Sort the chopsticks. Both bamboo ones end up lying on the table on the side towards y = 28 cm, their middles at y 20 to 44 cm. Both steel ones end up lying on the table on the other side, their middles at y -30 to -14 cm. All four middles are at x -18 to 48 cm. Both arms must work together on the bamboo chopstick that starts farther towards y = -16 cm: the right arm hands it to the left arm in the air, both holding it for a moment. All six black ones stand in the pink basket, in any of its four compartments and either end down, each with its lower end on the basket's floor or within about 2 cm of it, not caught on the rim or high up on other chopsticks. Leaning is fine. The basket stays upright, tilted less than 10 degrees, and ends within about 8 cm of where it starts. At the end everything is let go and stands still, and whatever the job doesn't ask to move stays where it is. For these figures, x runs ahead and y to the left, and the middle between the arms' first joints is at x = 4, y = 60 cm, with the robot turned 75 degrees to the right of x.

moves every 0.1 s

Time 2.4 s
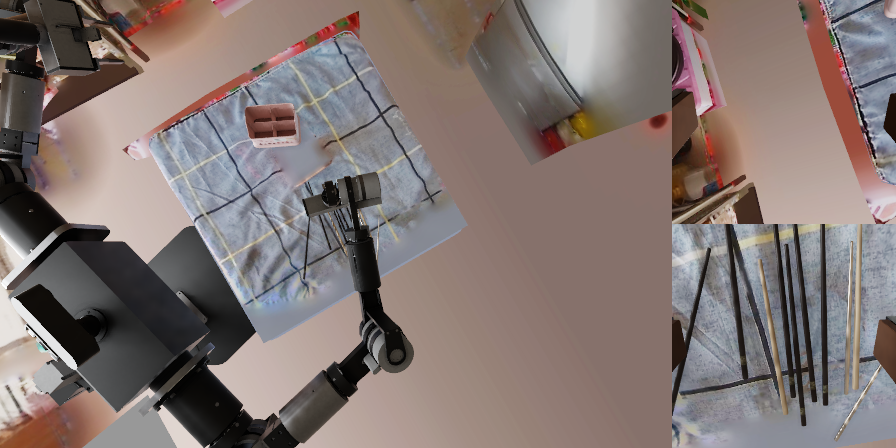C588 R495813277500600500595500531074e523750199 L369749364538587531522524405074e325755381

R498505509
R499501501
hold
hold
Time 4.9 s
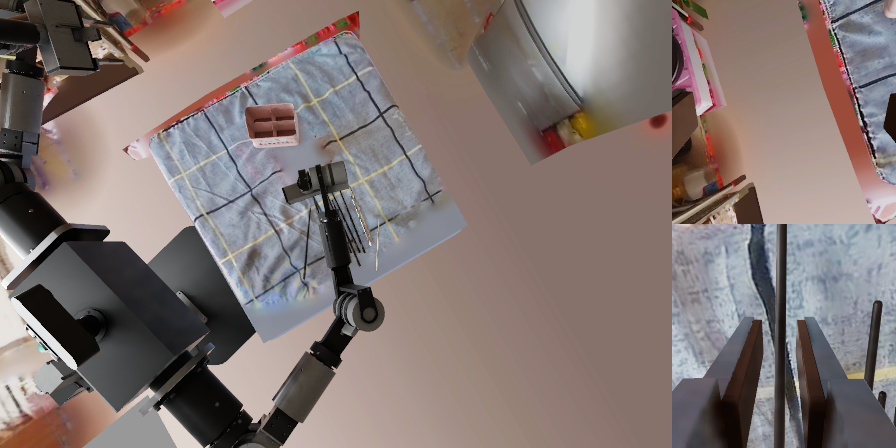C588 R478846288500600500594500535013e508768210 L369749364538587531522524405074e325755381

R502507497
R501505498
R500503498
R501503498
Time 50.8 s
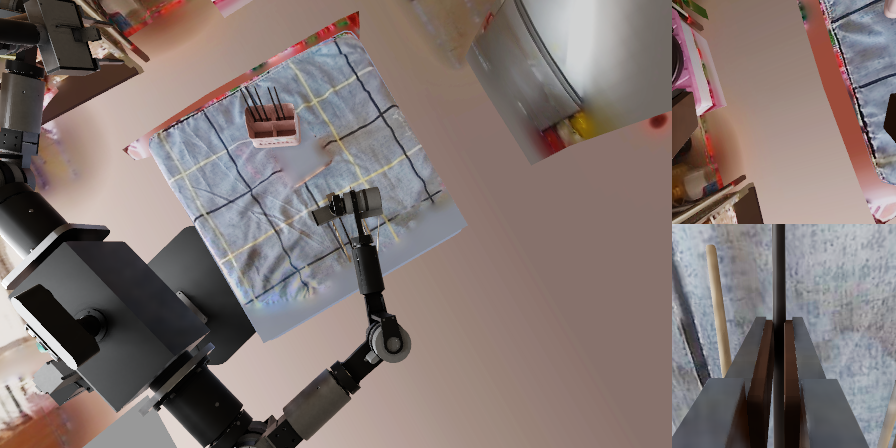C588 R498844274499600503591500541004e527758194 L369749364538587531522524405074e325755381

R491461521510501503497
R487455528514502504497
R485452531517502505497
R484450534518502505497
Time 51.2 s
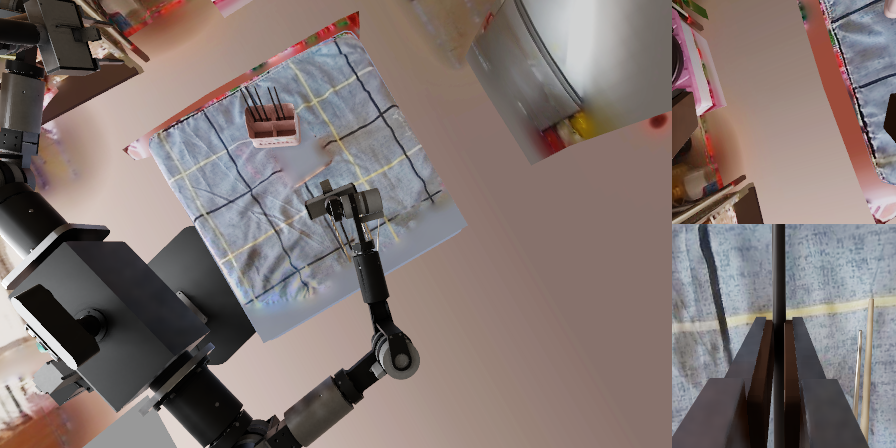C588 R493827285493597522592498539004e530752191 L369749364538587531522524405074e325755381

R484450534517502505497
R483450533517502506497
R484450533517502506497
R484450534517502505497
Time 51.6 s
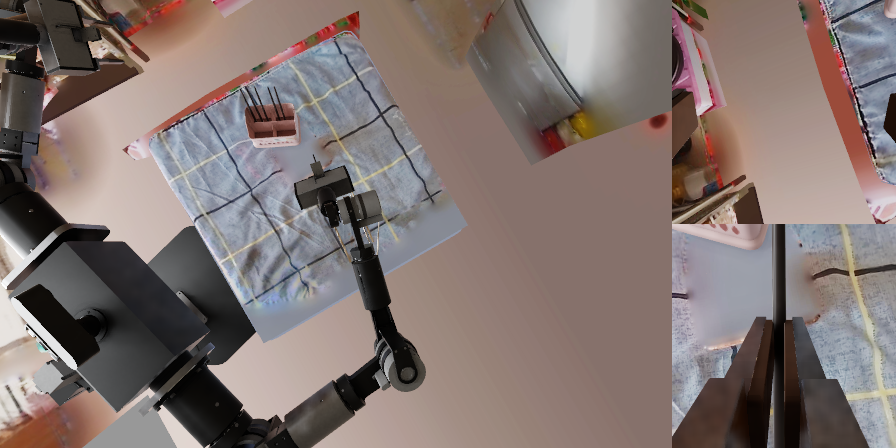C588 R484802303485585551594496534004e531748189 L369749364538587531522524405074e325755381

R483451534518502505497
R483452534518502505497
R483457534518502506497
R481462535518502506497
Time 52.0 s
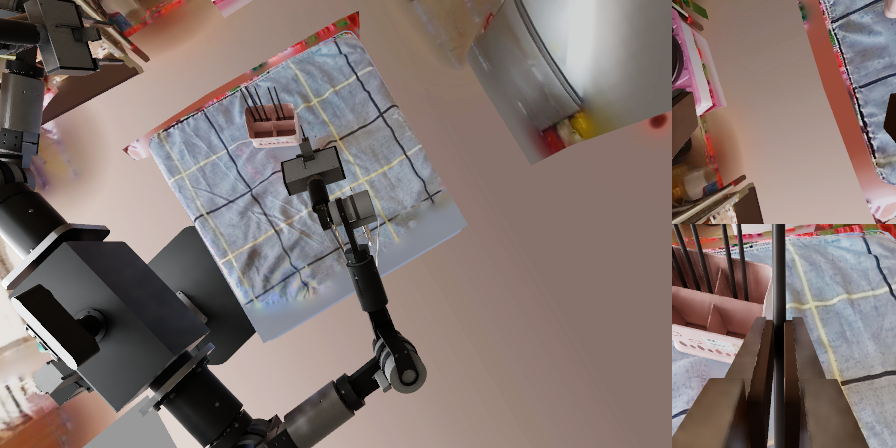C588 R477782319481565573596496529004e530748191 L369749364538587531522524405074e325755381

R481469537519503506497
R480474538520502506497
R479481538520502506497
R479485540520503507497
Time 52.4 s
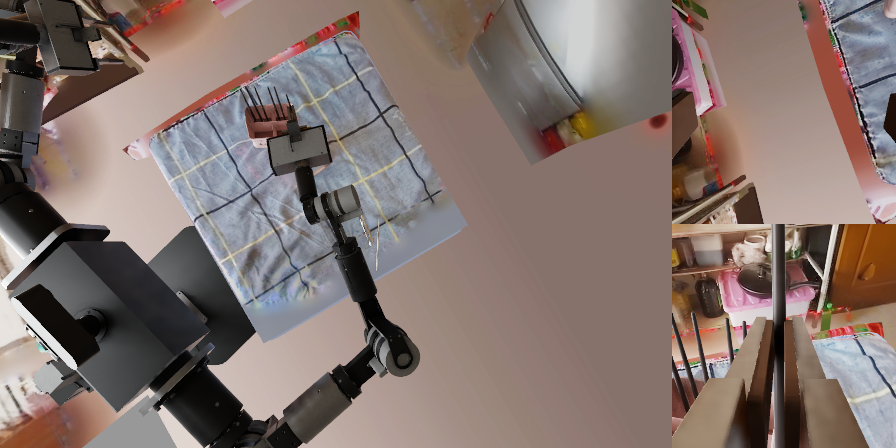C588 R469771334479540589597496525004e526755195 L369749364538587531522524405074e325755381

R480489537519502506497
R481492533517502506497
R487495522511501504497
R492498513506500502497
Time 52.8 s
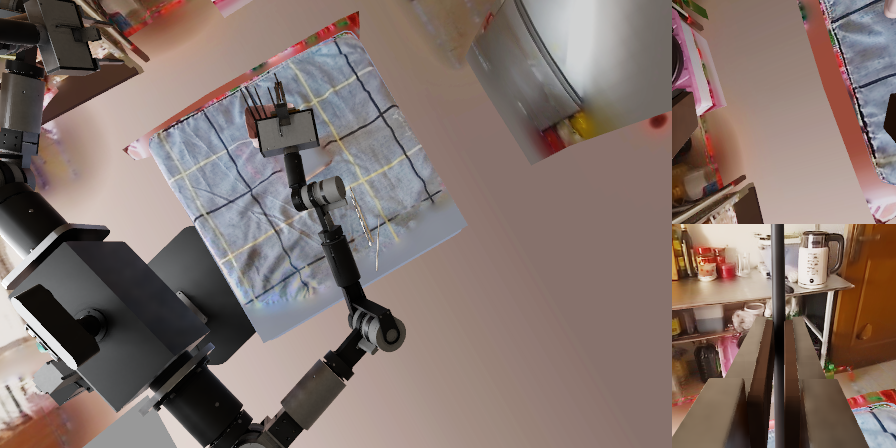C588 R461766349479514597598499521004e517769202 L369749364538587531522524405074e325755381

R497499506503500501497
hold
hold
hold
R500504500
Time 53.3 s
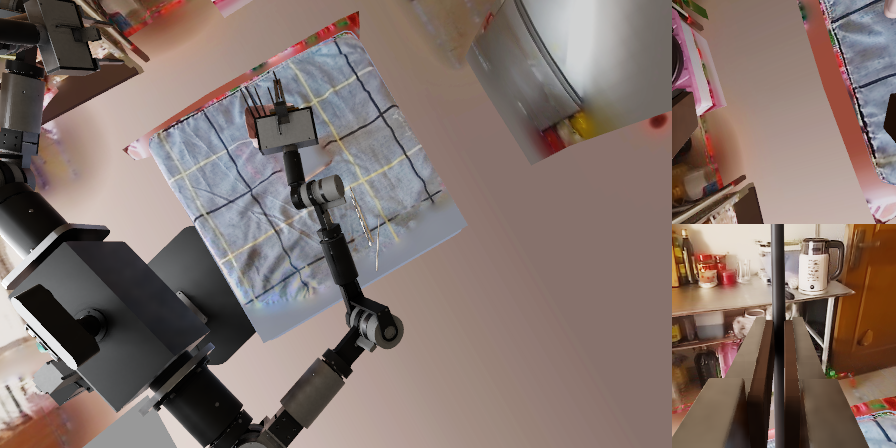C588 R461767349479512597598499521004e516771203 L369749364538587531522524405074e325755381

R500510501
R500521501499501500497
R499531500
R499535500499500500497
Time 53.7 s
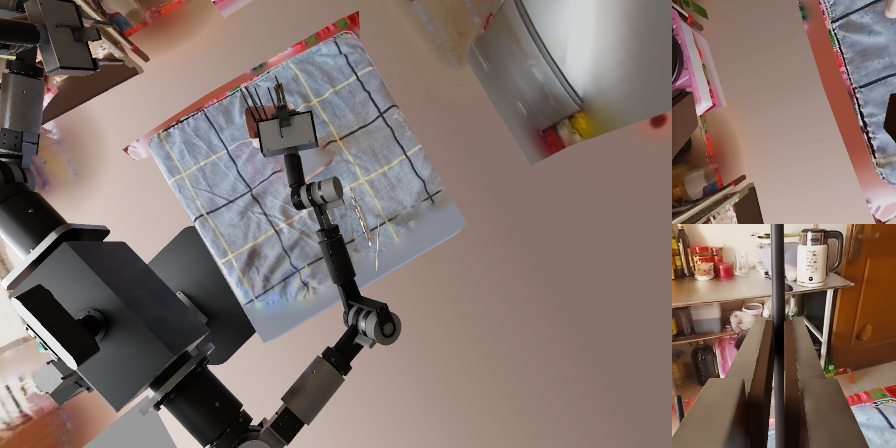C588 R461777350480513597598499520004e514777202 L369749364538587531522524405074e325755381

R500538501498500500497
R499538501
R499538501498500500497
R500535500
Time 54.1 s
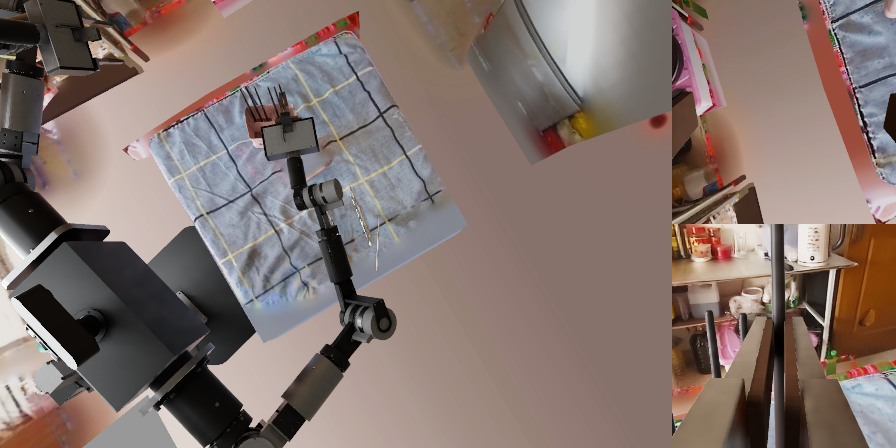C588 R461793350480516597598500520004e512785201 L369749364538587531522524405074e325755381

R500530500
R499521500499500500497
R499513500
R500506501499500500517
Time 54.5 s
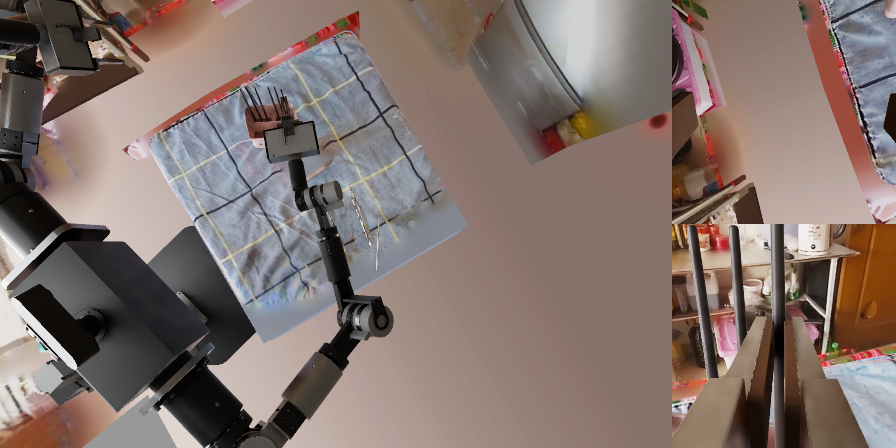C588 R460801350480517597598500520008e511789201 L369749364538587531522524405074e325755381

R500502500499500500517
R500500500500500500506
hold
hold
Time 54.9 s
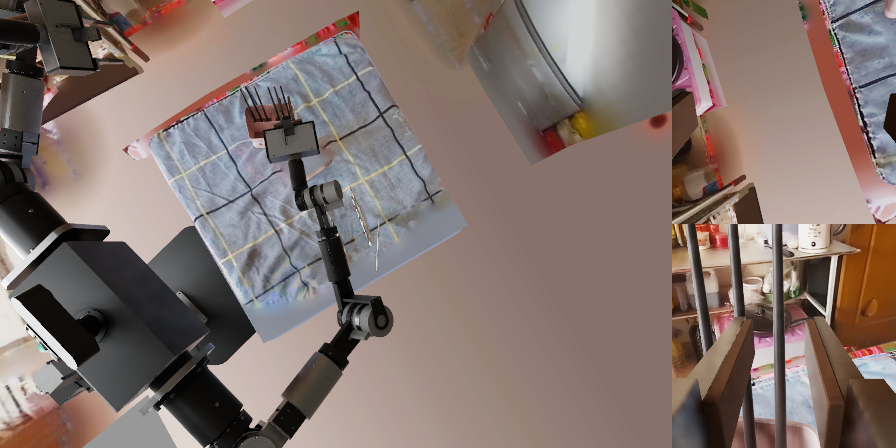C588 R460801350480517596598500520019e511788201 L369749364538587531522524405074e325755381

hold
R501499492498501499500
R503499485495501499500
R507499470489501500500
R511498457485502499500
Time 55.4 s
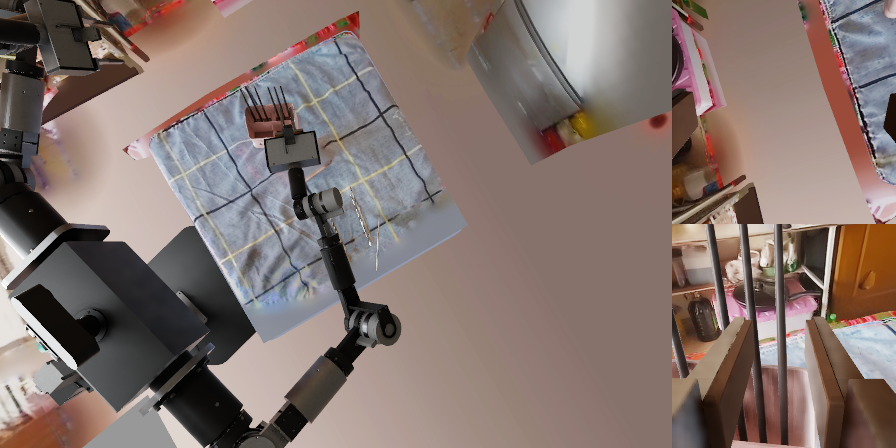C588 R463802340482531594598502518019e517786196 L369749364538587531522524405074e325755381

R517499453484502498493
R520504453484502498493
R525509455485502499500
R528514457485502499500
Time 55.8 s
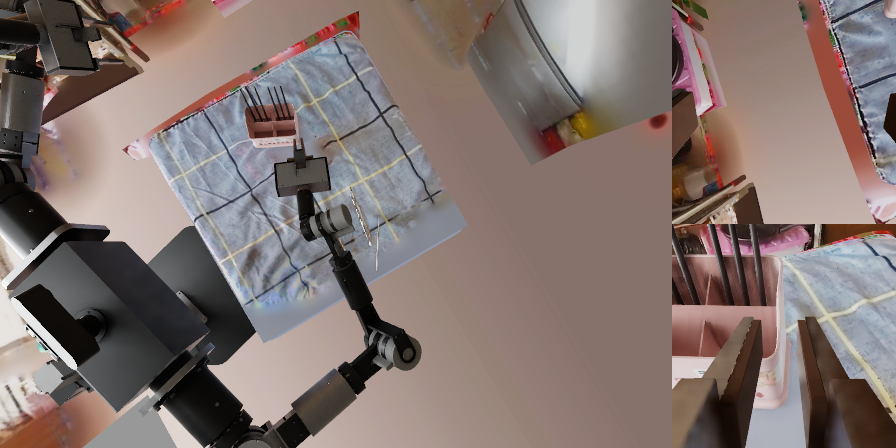C588 R472806319486554583599504514013e529776187 L369749364538587531522524405074e325755381

R530517459485502498500
R532519460485502498500
R533520460485502498500
R532520460486502499500
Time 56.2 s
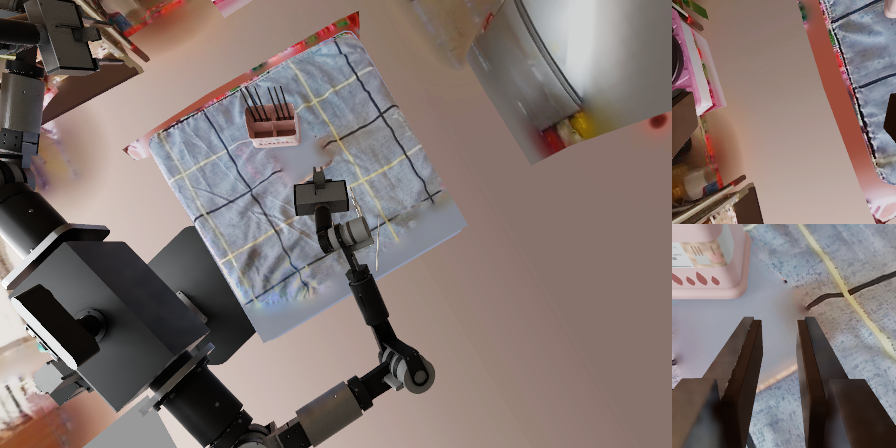C588 R486815301490572568599504510013e537769178 L369749364538587531522524405074e325755381

R532519460486502499500
R533520460485502498500
R532520460485502498500
R532520460486502499500
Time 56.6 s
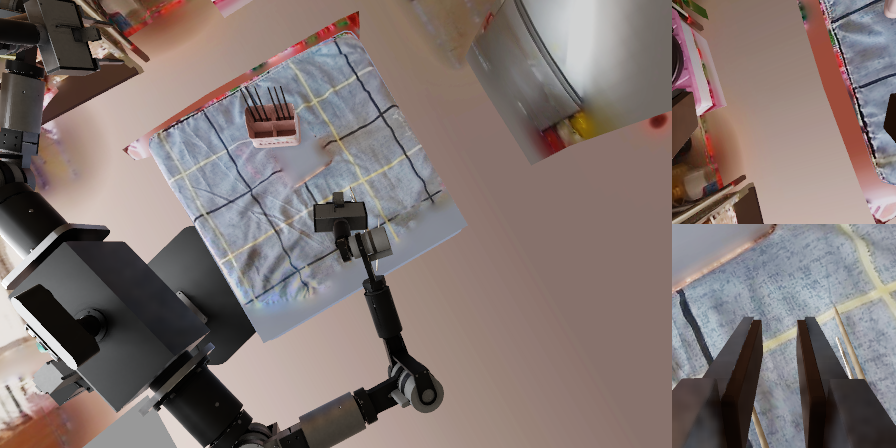C588 R500824282494587550600504507013e542765170 L369749364538587531522524405074e325755381

R532520460486502499500
R532520459485502499500
R532520460485502499500
R532520460486502498500
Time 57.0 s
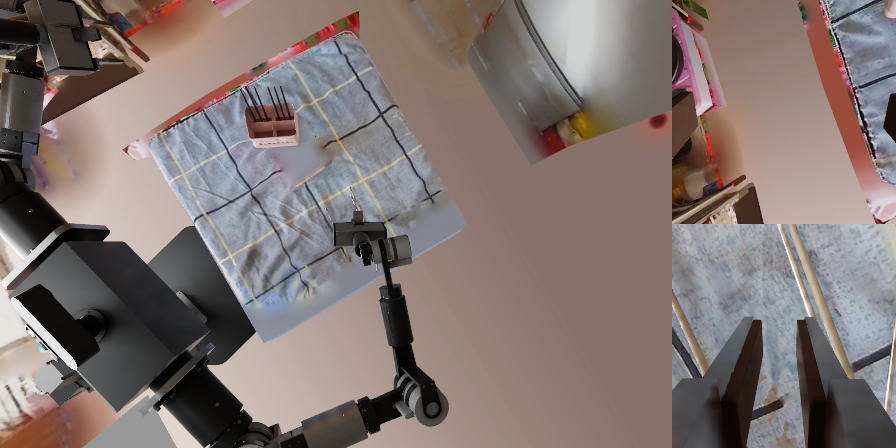C588 R515833264497596528600503503013e545763164 L369749364538587531522524405074e325755381

R532520459486502498500
R532520459485503499500
R528518464486502499500
R526516467488501499500
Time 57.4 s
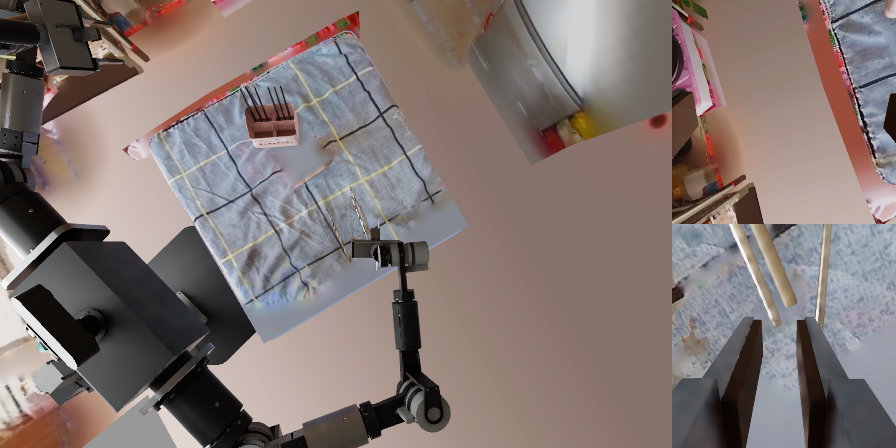C588 R526841249499600509600501500013e546762160 L369749364538587531522524405074e325755381

R518511477492501499500
R510507487495501499500
R504503494
hold
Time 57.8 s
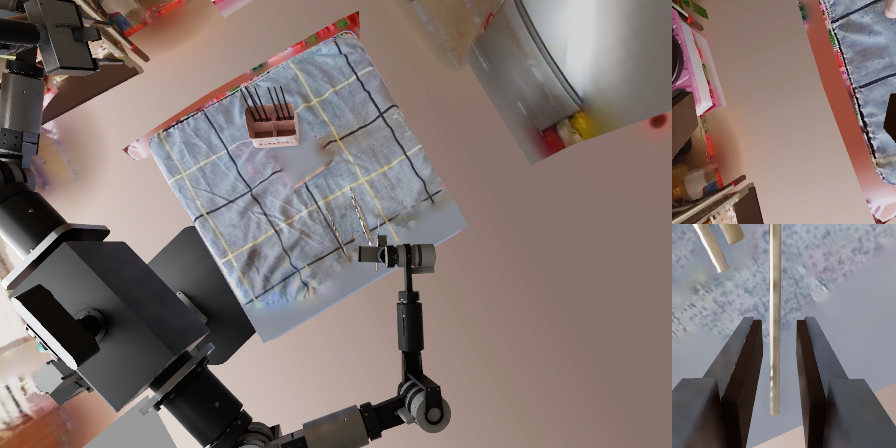C588 R532844241500600500600500499013e546762159 L369749364538587531522524405074e325755381

hold
hold
R499505499500501501500
R498509498
R499510498
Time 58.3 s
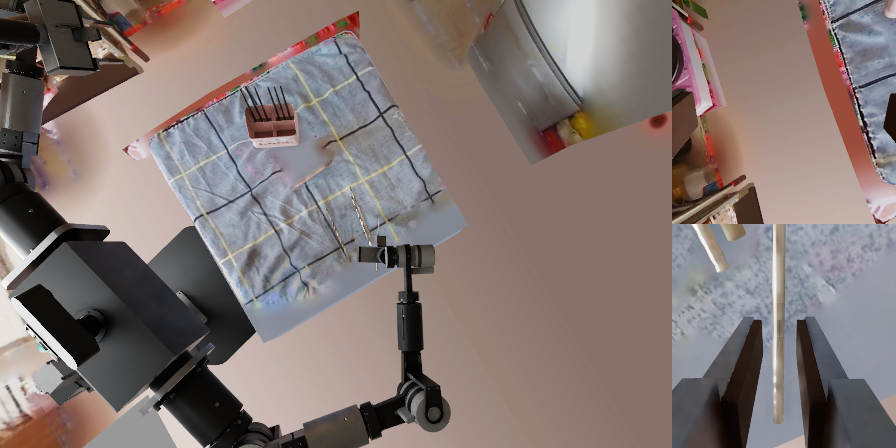C588 R531846241500600500600500498013e546763159 L369749364538587531522524405074e325755381

R500510498
R500508498
R500506499
R500504500
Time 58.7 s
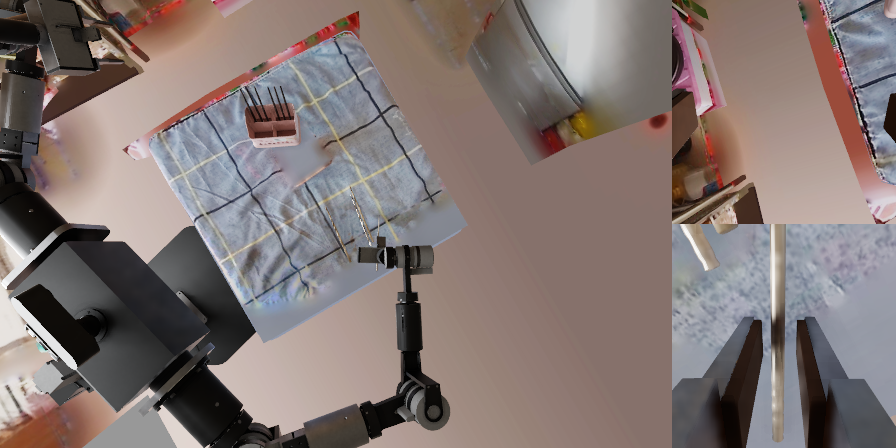C588 R531849241500600500600500498013e546764159 L369749364538587531522524405074e325755381

R500503500
R500502500501500500487
R500501500501500500487
hold
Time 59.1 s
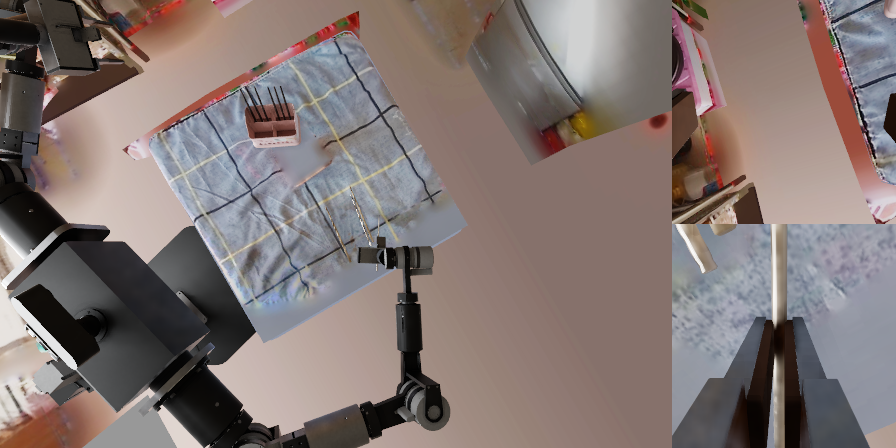C588 R531850241500600501600500498004e546765158 L369749364538587531522524405074e325755381

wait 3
R500496500
R500492500
R503486505500498499496
R507482509500497498496
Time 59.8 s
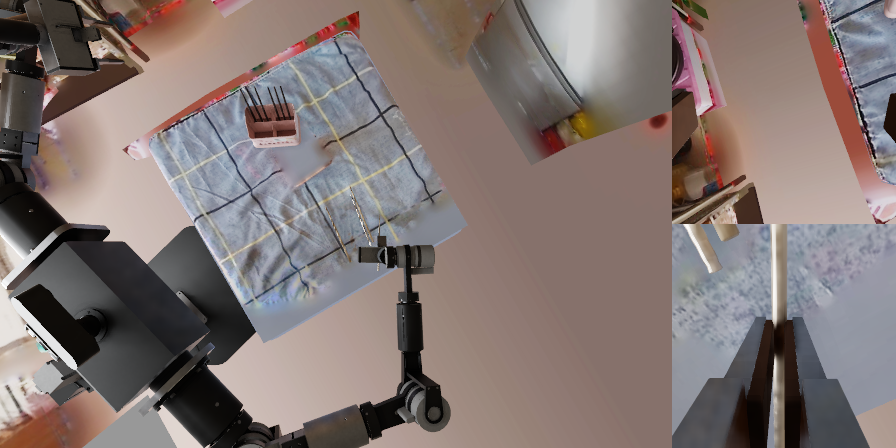C588 R532846242501600500600499500004e546763160 L369749364538587531522524405074e325755381

R514485519501493497496
R521488527501490496496
R526493535501487494496
R531498542502485493496
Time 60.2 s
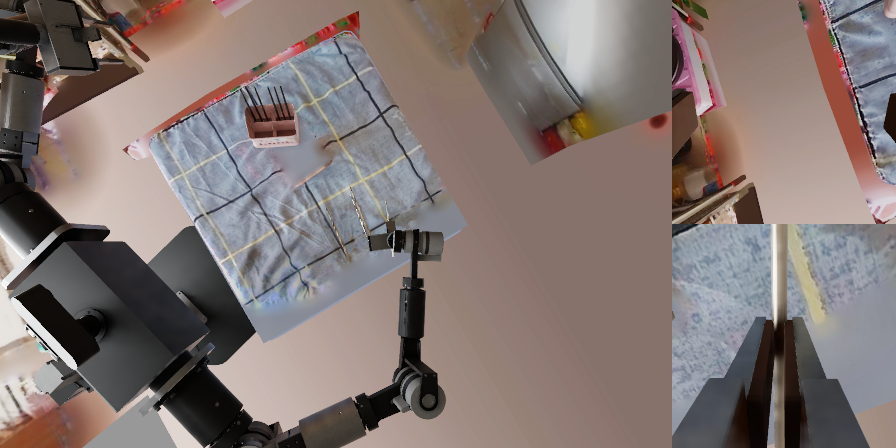C588 R543842255508600503598492517004e542760170 L369749364538587531522524405074e325755381

R532500544502485493496
R532500544502484493496
R529501541501485494497
R527502538501486494497
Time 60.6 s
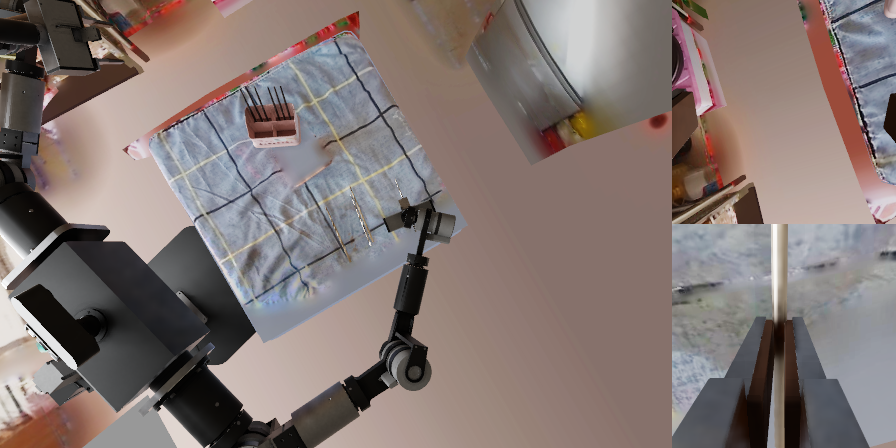C588 R557843274517598508590481540004e534760184 L369749364538587531522524405074e325755381

R521506531502489495497
R516509523501492496497
R509512513500495498497
R502513505
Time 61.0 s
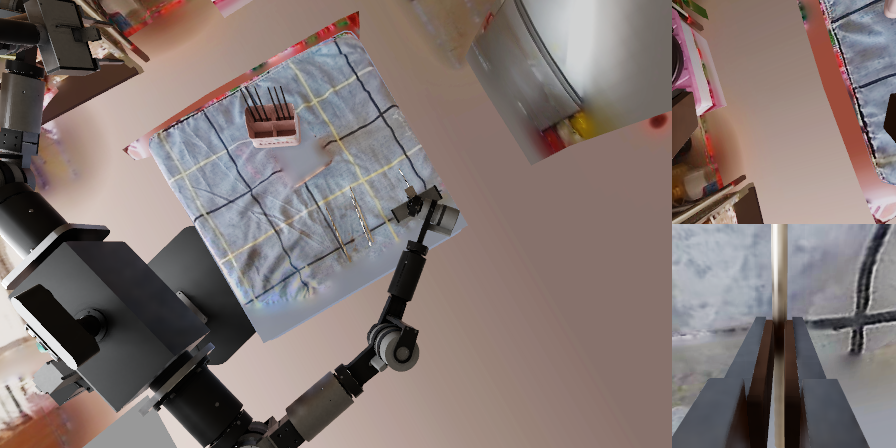C588 R563847282521597512584476549004e528761192 L369749364538587531522524405074e325755381

R501510502
R500506501
R500503500500499500514
R500501500500499500513
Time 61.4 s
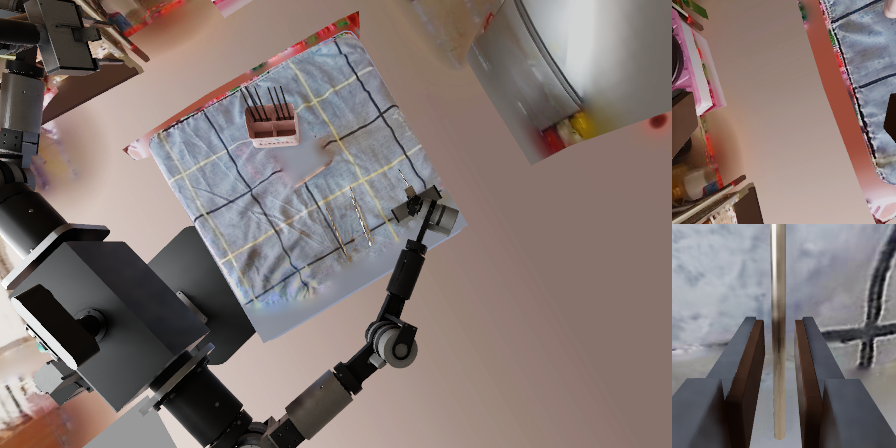C588 R564849282521597512584476549014e527763193 L369749364538587531522524405074e325755381

hold
hold
hold
hold
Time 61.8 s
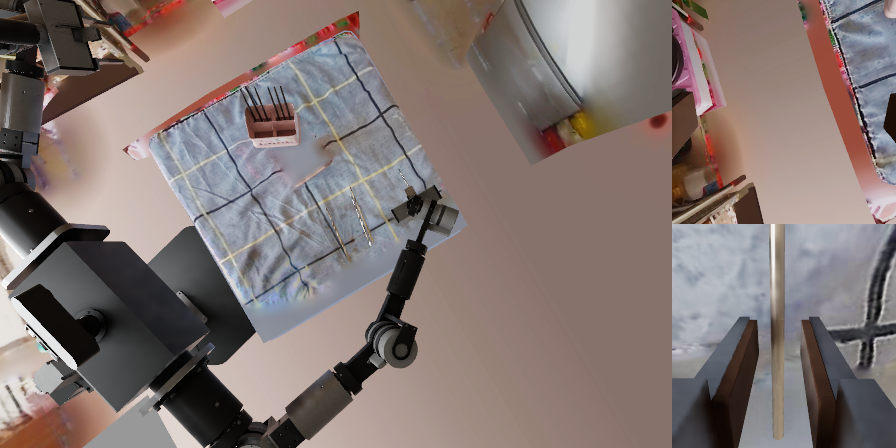C588 R564849283521597512584476550016e527763193 L369749364538587531522524405074e325755381

R499496500
R499491500
R492486496500501501500
R483483492
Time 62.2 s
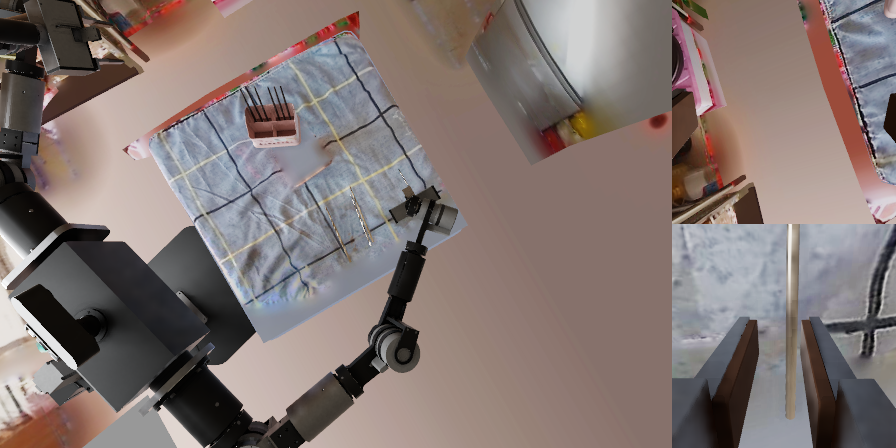C588 R560845281520597512584477549016e529761191 L369749364538587531522524405074e325755381

R471489486498501502500
R460495481497502504500
R454498479498502505500
R451501477498501505500
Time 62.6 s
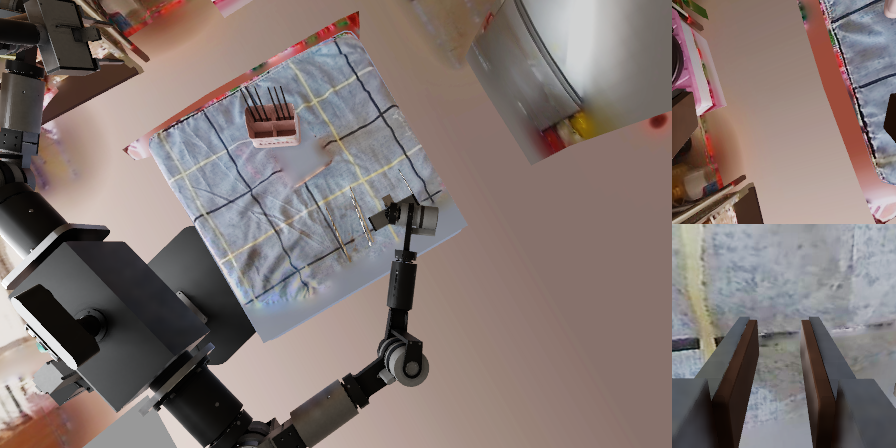C588 R541842273514599508587484548016e535760184 L369749364538587531522524405074e325755381

R449503475497501505500
R449503476497502505500
R449502476498502505500
R448502476498502505500
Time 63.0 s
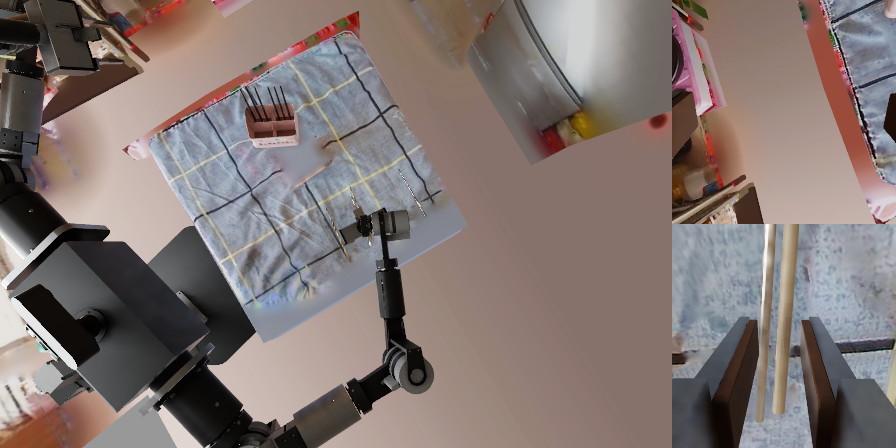C588 R521843263507600504589492546016e537761179 L369749364538587531522524405074e325755381

R453503478497501504500
R457503480498501504500
R470501486499501503500
R483501491499501502500
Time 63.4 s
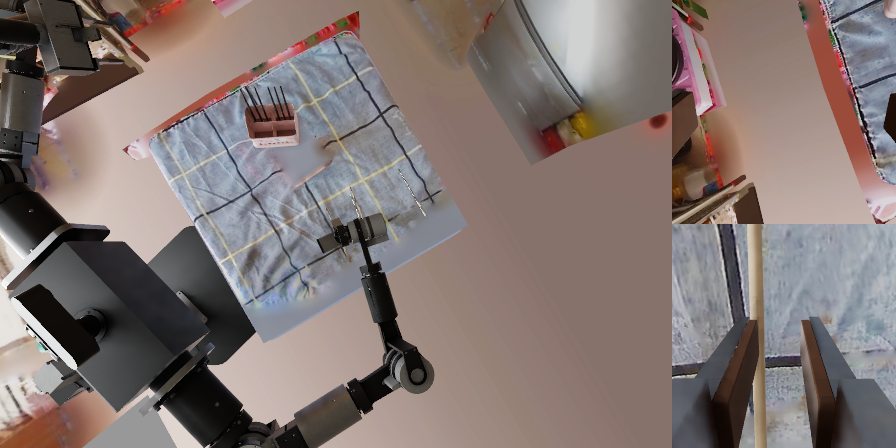C588 R502844254501600500590499544016e538763178 L369749364538587531522524405074e325755381

R492501496
hold
hold
hold
R499504500
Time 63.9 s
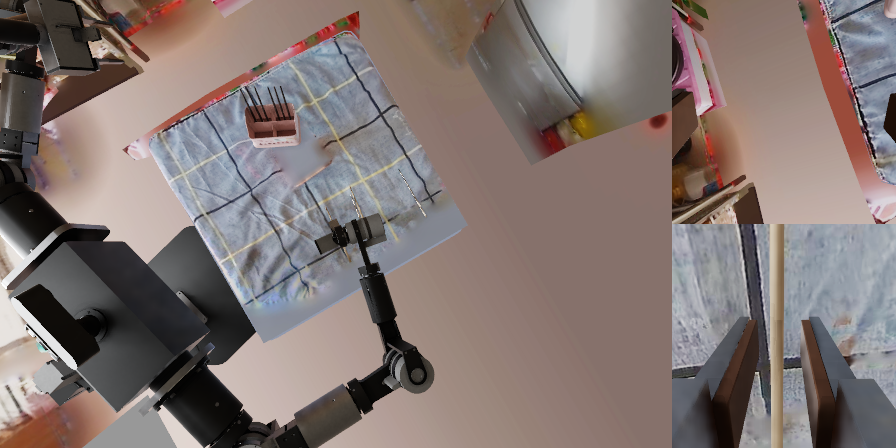C588 R501844254500600500590500544016e538763178 L369749364538587531522524405074e325755381

R499507500
R499509499
R499510500
R500508500
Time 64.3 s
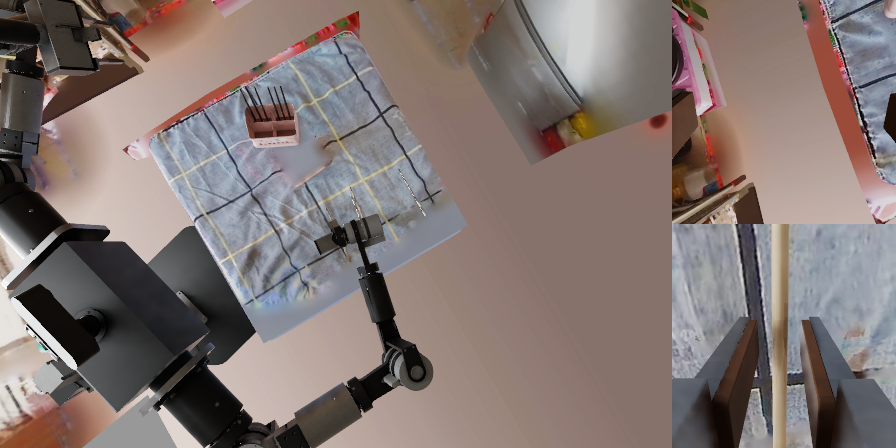C588 R501848253500600500590500543016e537765178 L369749364538587531522524405074e325755381

R500506500
R500504500
R500502500
R500501500500499500483
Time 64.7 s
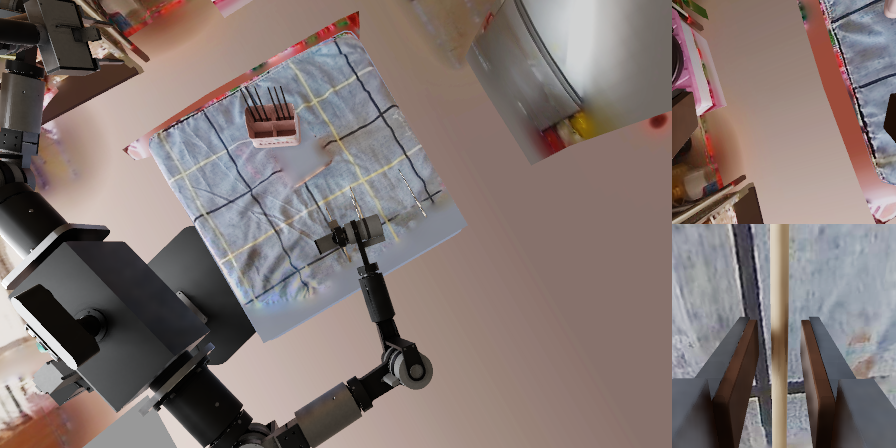C588 R501850253500600500590500544010e537766178 L369749364538587531522524405074e325755381

R500501500500499500483
hold
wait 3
R500496500
R500492500
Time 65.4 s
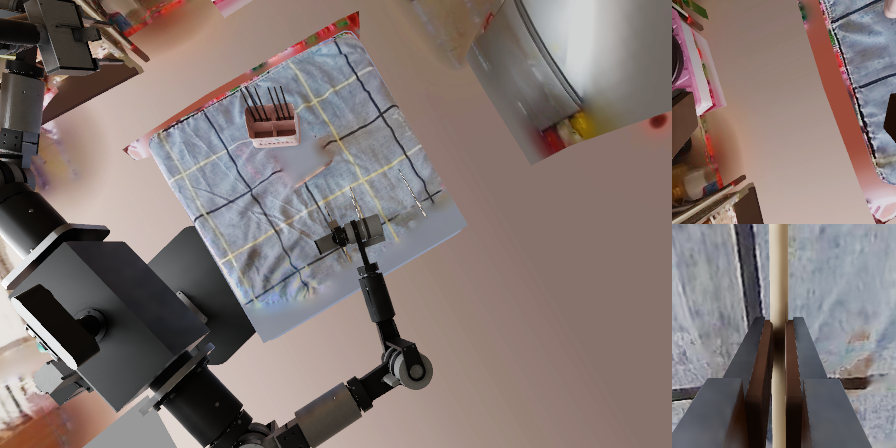C588 R501849253500600500590500544004e537765179 L369749364538587531522524405074e325755381

R494486500
R488482499
R477485498500499500496
R467490496500498500496
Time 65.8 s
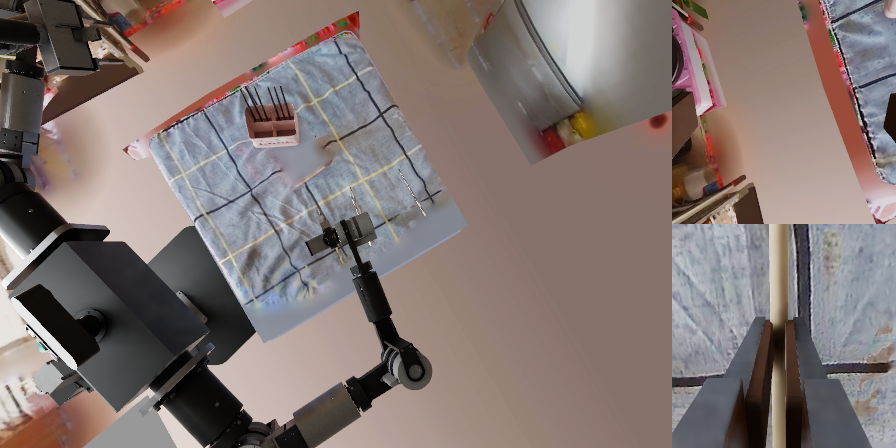C588 R493843252500600500590500544004e536763181 L369749364538587531522524405074e325755381

R456495495500497500496
R448500494
R445502494500497500496
R445502494500496500496
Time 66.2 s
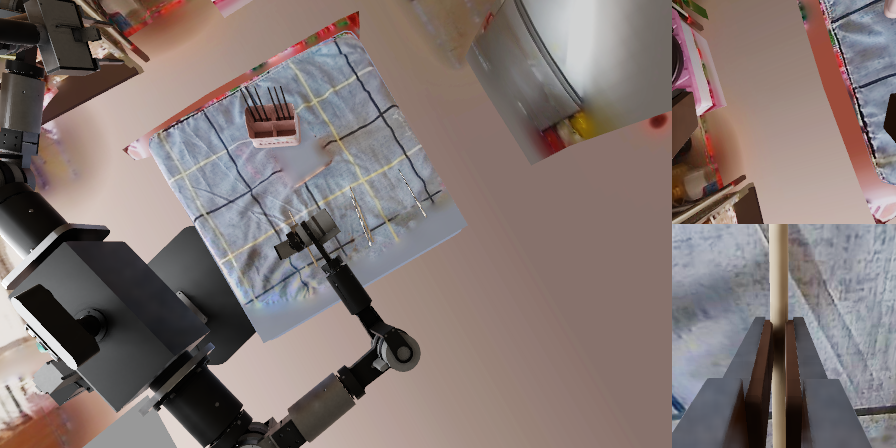C588 R470842249500600500588500547004e529764190 L369749364538587531522524405074e325755381

R447502493500497500496
R450503493500497500496
R461507495
R470510497
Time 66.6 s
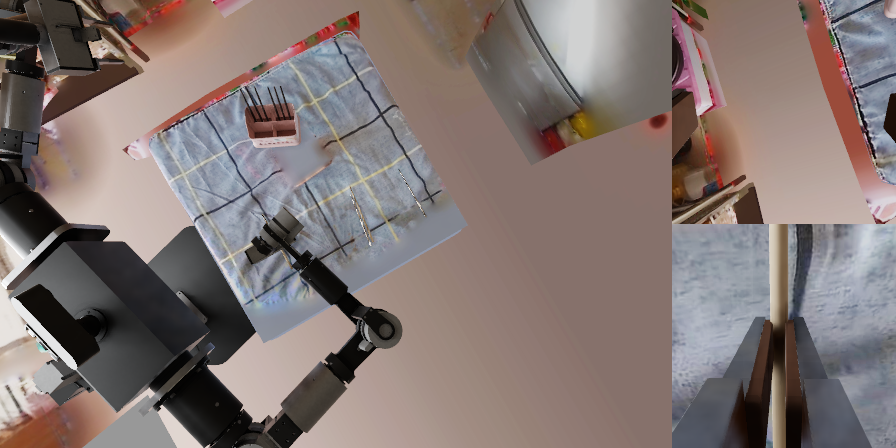C588 R451845247500600500587500550004e521766199 L369749364538587531522524405074e325755381

R482512498
R492514499
R497510499
R499506499
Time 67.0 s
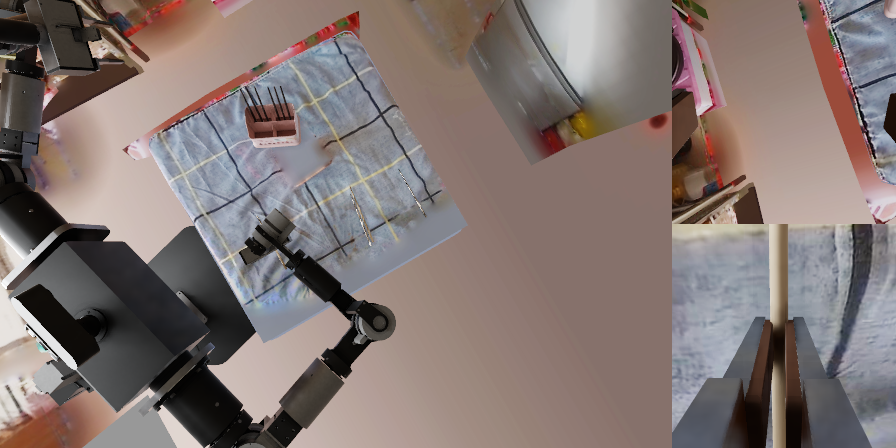C588 R448849246500600500586500550004e518769201 L369749364538587531522524405074e325755381

R500504500500499500514
R500502500500499500512
hold
hold
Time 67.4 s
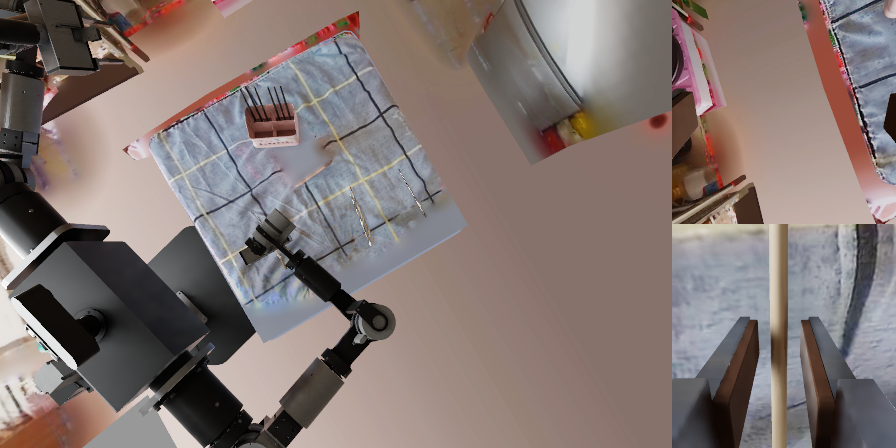C588 R448850246500600500586500551016e518770201 L369749364538587531522524405074e325755381

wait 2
R500495500
R501491500
R510486500
R518483500500501500500
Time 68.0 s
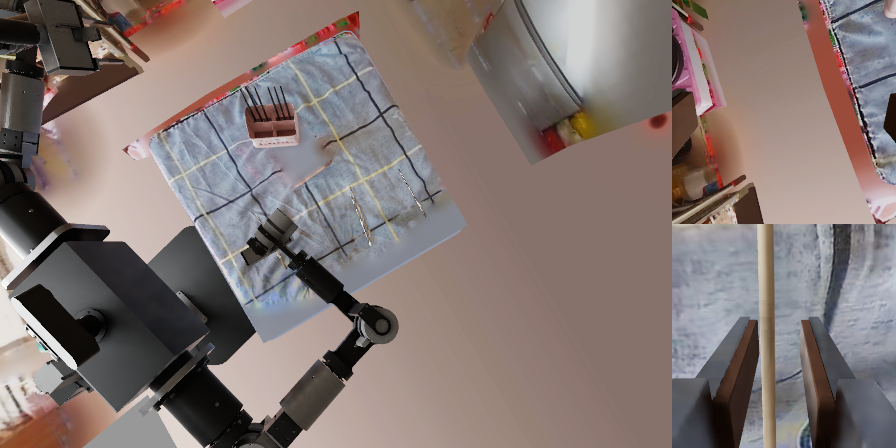C588 R451845246500600499586500551016e521767199 L369749364538587531522524405074e325755381

R532488500500502500500
R544494500500502500500
R552498500500503500500
R557500499500504499500
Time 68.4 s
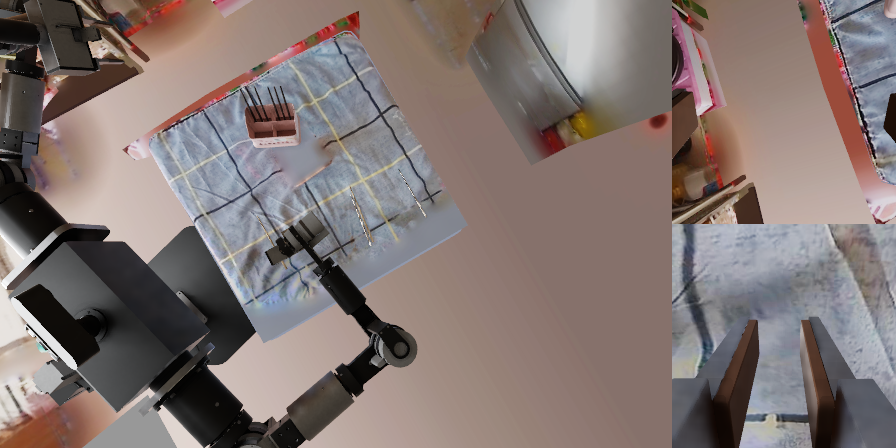C588 R470843246500600499588500548016e530763189 L369749364538587531522524405074e325755381

R558501499500504499507
R557501499500503500507
R557501499500503500500
R557501499500504500500
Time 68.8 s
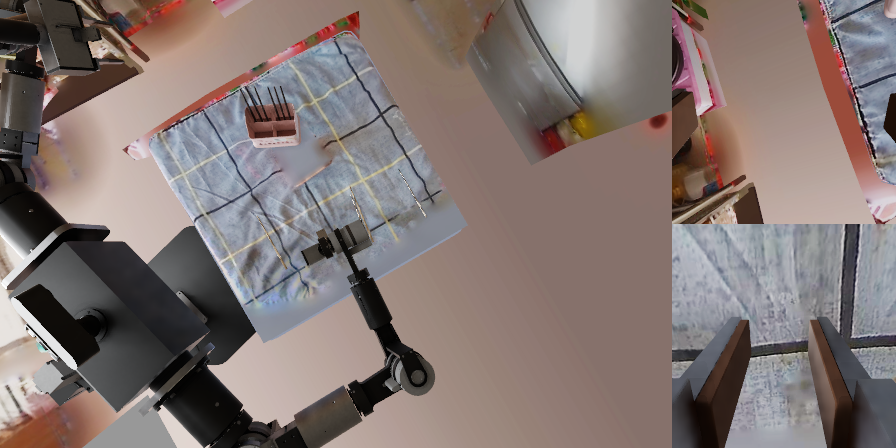C588 R495844246500600499590500544022e539761176 L369749364538587531522524405074e325755381

R557501498500504500500
R557501498501503500500
R552500499501503500488
R548500499500503500488
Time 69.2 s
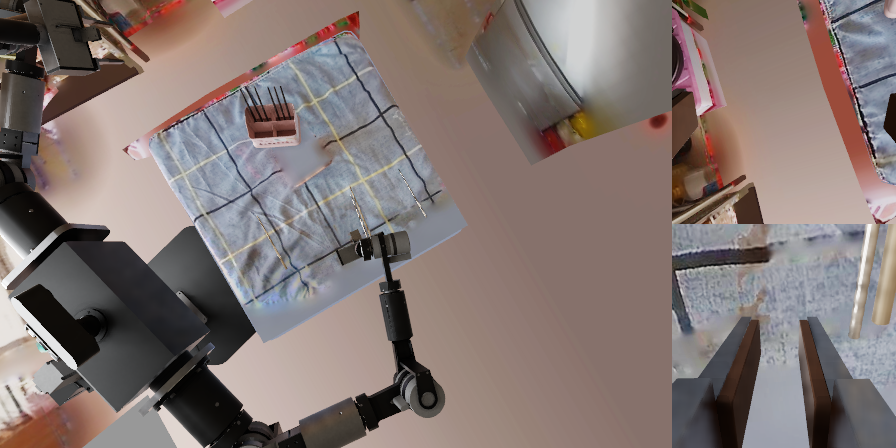C588 R519844246500600500592500540013e544760167 L369749364538587531522524405074e325755381

R533500499
R519500499500502500500
R509500500
hold
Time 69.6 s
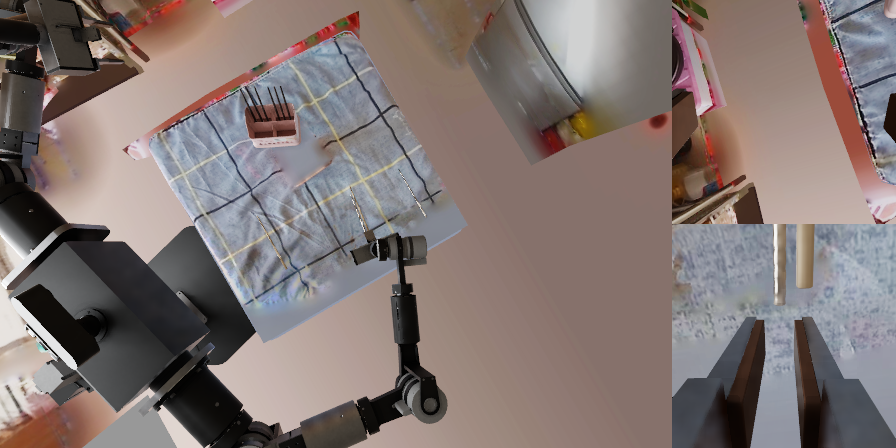C588 R527844246500600500592500538011e545760164 L369749364538587531522524405074e325755381

hold
hold
R499504500
R499509500
R499510499
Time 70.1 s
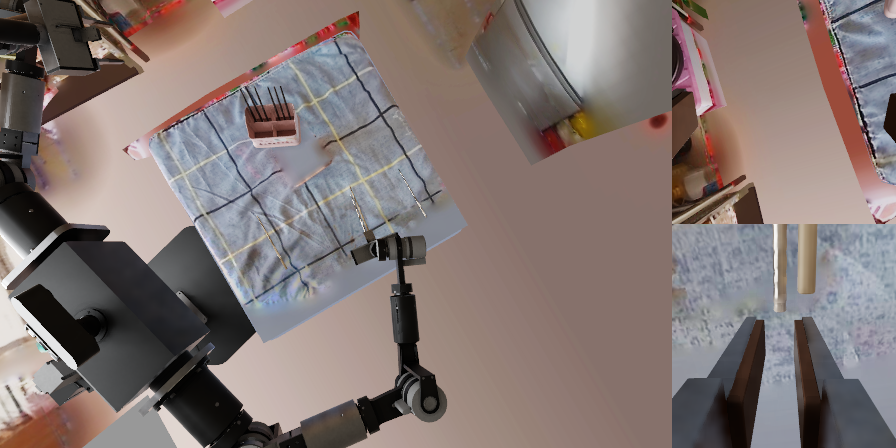C588 R527846246500600500592500538011e545761164 L369749364538587531522524405074e325755381

R499510499
R500509500
R500506500
R500504500
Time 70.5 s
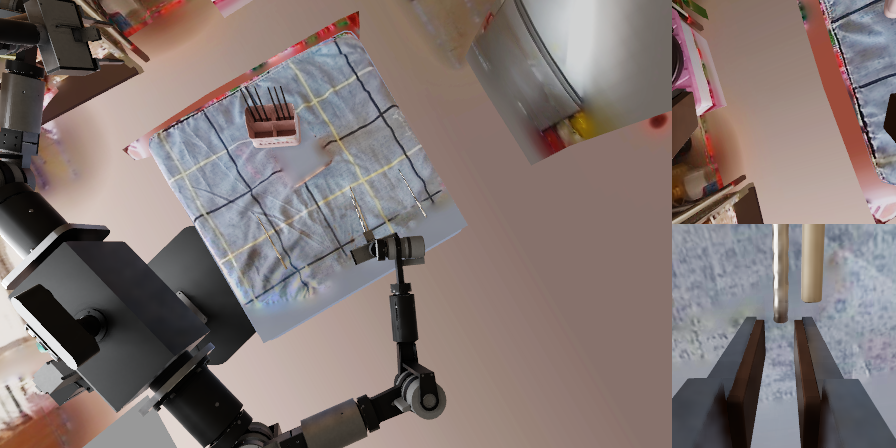C588 R526849246500600500592500538011e544763165 L369749364538587531522524405074e325755381

R500502500
R498501503
R497501506
R496501509
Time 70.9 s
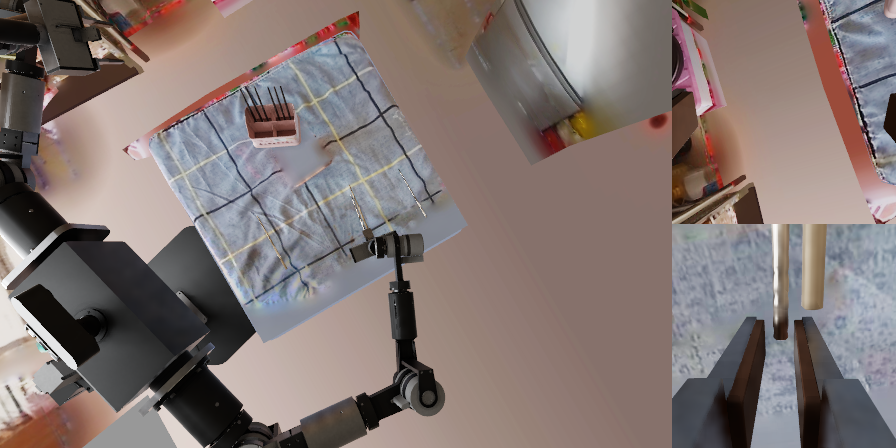C588 R526850248500600500592500538011e544763166 L369749364538587531522524405074e325755381

R495500511
R495500512
R495500512
R496500510
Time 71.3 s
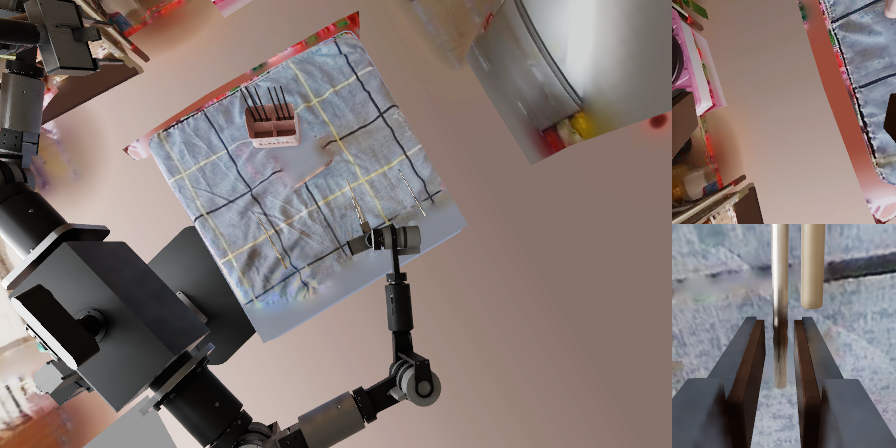C588 R524850253500600500593500538011e542763171 L369749364538587531522524405074e325755381

R496500508
R499500500
R503500493
R503501494
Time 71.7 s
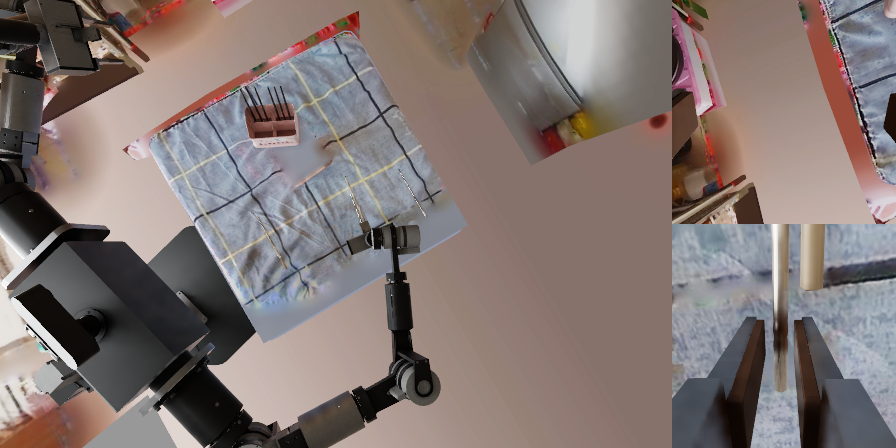C588 R524850252500600500592500538011e541763171 L369749364538587531522524405074e325755381

R501501497
R500501499500500500489
R500501500500500500489
hold
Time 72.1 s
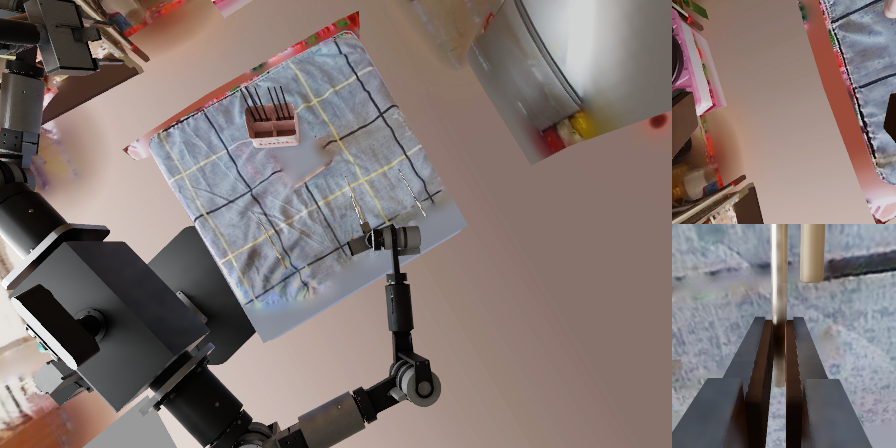C588 R524850252500600500592500538004e542763171 L369749364538587531522524405074e325755381

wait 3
R500496499
R500492499
R506486503
R511481506500499499496
